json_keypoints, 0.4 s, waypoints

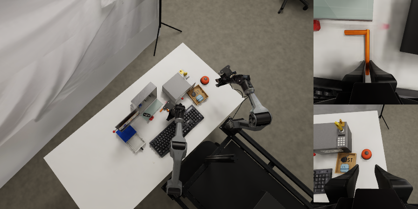R 296 -436 200, 52 -5 -86, -11 -99 -1, 39. L 371 -60 13, 19 3 -98, 11 -99 -1, 9. Camera 189 252 1434, 21 -19 -96, -68 -73 -1
{"right": {"points": [234.4, -430.8, 303.0, 299.5, -407.0, 200.7, 293.2, -465.8, 200.1]}, "left": {"points": [348.6, -64.0, 130.6, 372.4, -74.9, 12.5, 369.2, -45.6, 12.9]}}

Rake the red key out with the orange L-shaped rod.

{"right": {"points": [234.3, -430.9, 303.0, 299.4, -406.8, 200.6, 293.1, -466.5, 200.2]}, "left": {"points": [349.2, -26.8, 133.9, 370.1, -38.5, 15.9, 372.7, -18.7, 16.1]}}
